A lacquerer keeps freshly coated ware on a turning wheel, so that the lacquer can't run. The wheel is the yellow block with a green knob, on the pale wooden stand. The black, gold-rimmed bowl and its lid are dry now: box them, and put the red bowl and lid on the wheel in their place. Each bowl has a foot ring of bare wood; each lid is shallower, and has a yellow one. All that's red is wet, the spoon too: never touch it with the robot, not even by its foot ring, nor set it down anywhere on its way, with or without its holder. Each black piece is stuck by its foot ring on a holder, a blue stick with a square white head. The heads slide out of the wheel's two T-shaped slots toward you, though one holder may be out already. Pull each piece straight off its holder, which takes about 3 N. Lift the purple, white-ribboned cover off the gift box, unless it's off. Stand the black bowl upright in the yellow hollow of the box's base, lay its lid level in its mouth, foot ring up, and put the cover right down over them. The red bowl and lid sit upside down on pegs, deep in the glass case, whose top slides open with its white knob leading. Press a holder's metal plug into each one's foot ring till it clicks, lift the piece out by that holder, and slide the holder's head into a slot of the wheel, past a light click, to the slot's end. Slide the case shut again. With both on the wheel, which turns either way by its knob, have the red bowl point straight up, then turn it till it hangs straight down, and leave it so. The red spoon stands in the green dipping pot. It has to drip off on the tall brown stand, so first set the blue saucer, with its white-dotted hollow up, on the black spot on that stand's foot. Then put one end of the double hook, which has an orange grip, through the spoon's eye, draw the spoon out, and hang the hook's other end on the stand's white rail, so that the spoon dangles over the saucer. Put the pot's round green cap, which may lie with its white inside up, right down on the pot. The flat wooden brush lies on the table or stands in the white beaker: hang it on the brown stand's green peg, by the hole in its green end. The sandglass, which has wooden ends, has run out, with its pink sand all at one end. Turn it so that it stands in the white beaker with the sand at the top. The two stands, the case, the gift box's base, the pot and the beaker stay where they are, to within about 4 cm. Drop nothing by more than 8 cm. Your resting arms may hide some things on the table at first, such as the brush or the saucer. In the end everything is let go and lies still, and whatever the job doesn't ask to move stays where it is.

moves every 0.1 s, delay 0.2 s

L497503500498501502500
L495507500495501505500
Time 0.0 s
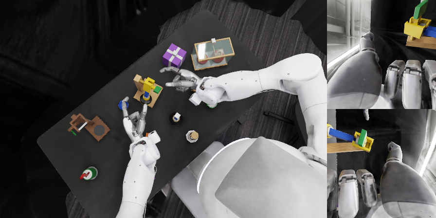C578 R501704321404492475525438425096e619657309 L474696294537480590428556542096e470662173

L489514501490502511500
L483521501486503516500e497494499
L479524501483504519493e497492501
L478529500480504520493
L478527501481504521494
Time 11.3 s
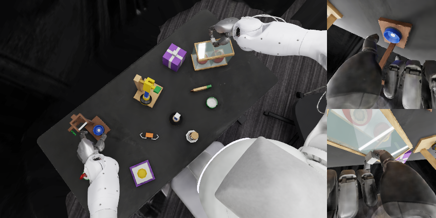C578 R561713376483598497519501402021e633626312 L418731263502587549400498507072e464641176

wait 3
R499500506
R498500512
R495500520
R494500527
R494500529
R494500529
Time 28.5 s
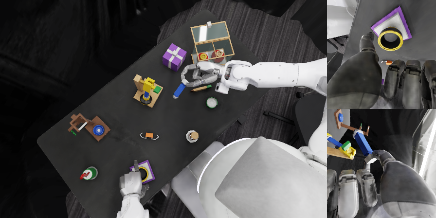C578 R524687316418518445546463419020e647649304 L472725216499600500449500586094e481636122

R529502549517505482490
R528504548517506481490
R528506548518506480490
R528507548519506480490
R528508547519506480490
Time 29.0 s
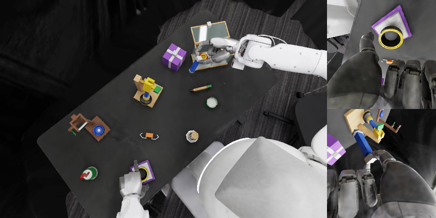C578 R539689343428560466527479406020e653639302 L472724216499600500449500586094e481636121

R528508547519506480490
R518517531513504487490
R509526515506502494490
R503532505502500498490
R500533501
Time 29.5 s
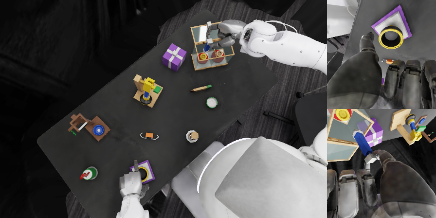C578 R552696364449586494515502401020e652639303 L472724216499600500449500586094e481636121

R500526500
R500517500
R499508500
hold
hold
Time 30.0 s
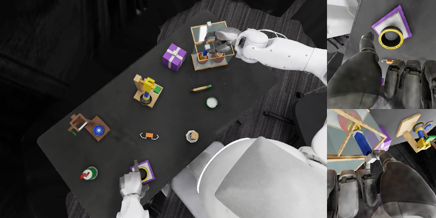C578 R552709364450586494515502401020e649643304 L472724216499600500449500586094e481636121

hold
R500501502
R501503502
R501504500
R500504500
R500504500
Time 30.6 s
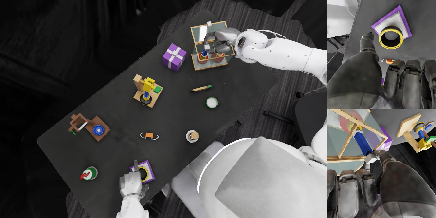C578 R552710365450586495515503401020e648643304 L472724216499600500449500586094e481636121

R500504500
R500504500
R500503500
R500503500
R500503500
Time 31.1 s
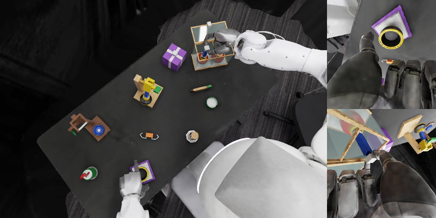C578 R552711365450586495515503401020e648644305 L472724216499600500449500586094e481636121

R500504500
R500504500
R501505499
R501504500
R501503500
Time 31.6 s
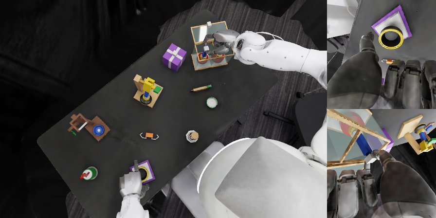C578 R552713365450586495515503401020e647644305 L472724216499600500449500586094e481636121

R501503500
R501503500
R501503499
R500500500
hold
hold
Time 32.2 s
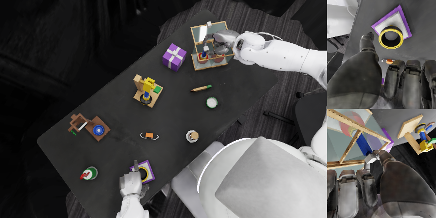C578 R552713365449586495515503401020e647645305 L472724216499600500449500586094e481636121

hold
hold
R501495499
R501490499
R501482500
R501478500
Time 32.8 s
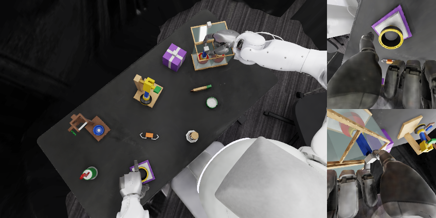C578 R552712365450587494515502401020e648644305 L472724216499600500449500586094e481636121

R501468501
R500459500
R500456501
R500459501
R500470500
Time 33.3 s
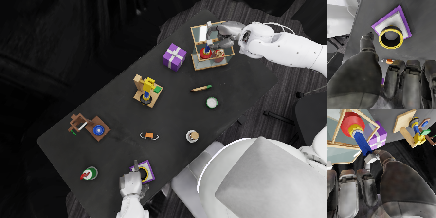C578 R552696364450587494515502401020e652639303 L472724216499600500449500586094e481636121

R500481500
R500491500
R500497500
hold
hold
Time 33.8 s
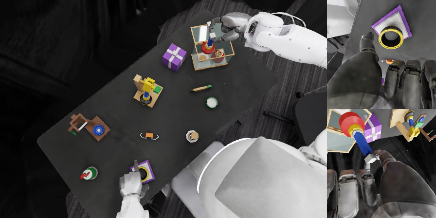C578 R552685365450587495515503401020e654636302 L472724216499600500449500586094e481636122

R495498496501500505490 L501498505500499497500
R491497492501500508490 L502496509499497494500
R484495481502500516490 L506491519499493487496
R476493473504500523490 L509487527498489481500
R472493468504499527490 L510484534498488478493
R469492465504499529490 L511483536498487476495
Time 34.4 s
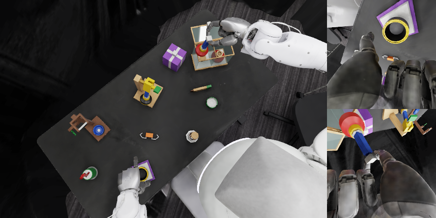C578 R547683359435576497514508401020e655637301 L474721222515599499442510581093e478636126

R468492464505500530490 L512482537498486475494
R468492464505499530490 L512483538497486476500
R468492463504499530490 L512483539497486476493
R468492463504500530490 L513482540498487475495
R469492466504500528490 L515480544498487476494
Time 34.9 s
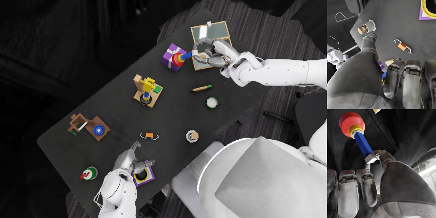C578 R530678340405530501506523403020e650647302 L480712242558581505435542563080e469636142

R472493469504499525490 L516478547498487476500
R483497479502500517490 L516478549498487476493
R489498486501500511490e484534479 L517478551498487476495
R495498495501500505490 L518478551498487477494
R498500498 L518477551498487476500
